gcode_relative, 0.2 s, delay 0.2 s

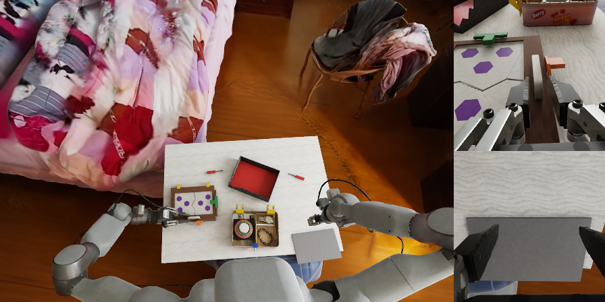R 300 -356 116, 0 0 -100, 8 -100 0, 80. L 373 209 65, -1 -91 -43, -100 1 0, 19. Camera 49 49 1391, 44 -2 -90, -6 -100 -1

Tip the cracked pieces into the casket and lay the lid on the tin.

T2 G91 G1 X-0.6 Y-4.5 Z-2.9 A0.0 B0.0 C0.0 S20.0
